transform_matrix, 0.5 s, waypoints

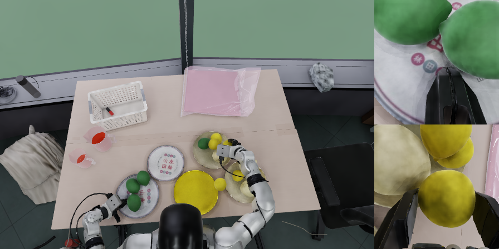R 411 -205 83, 58 25 -77, 81 -13 56, 54. L 178 259 15, 50 -62 -60, -79 -61 -3, 0. Camera 22 -19 1097, 44 1 -90, 0 -100 -1
right matrix: -0.040 0.815 0.579 0.411 0.958 -0.134 0.255 -0.205 0.285 0.564 -0.775 0.083; gripper: 0.054
left matrix: 0.346 -0.791 0.504 0.178 -0.492 -0.610 -0.621 0.259 0.799 -0.034 -0.600 0.015; gripper: 0.000

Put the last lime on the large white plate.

right matrix: 0.046 0.804 0.593 0.425 0.947 -0.225 0.231 -0.209 0.319 0.551 -0.771 0.053; gripper: 0.072
left matrix: 0.387 -0.786 0.482 0.172 -0.489 -0.618 -0.616 0.259 0.782 0.002 -0.624 0.005
